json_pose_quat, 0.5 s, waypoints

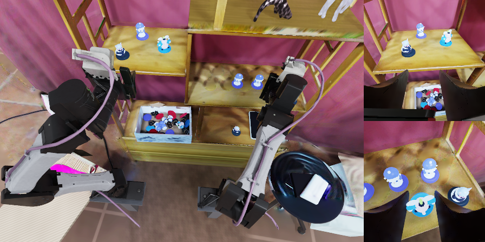R 331 -358 349, 93 -27 -26, -28 -96 0, 46. L 209 147 505, 99 -8 8, -8 -100 -1, 58. Camera -196 -47 900, 54 3 -84, 8 -100 1
{"right": {"position": [0.331, -0.358, 0.349], "rotation": [0.087, 0.786, -0.113, 0.602], "gripper": 0.046}, "left": {"position": [0.209, 0.147, 0.505], "rotation": [0.027, 0.677, -0.031, 0.735], "gripper": 0.058}}

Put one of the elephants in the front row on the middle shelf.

{"right": {"position": [0.329, -0.357, 0.334], "rotation": [0.084, 0.796, -0.115, 0.588], "gripper": 0.014}}
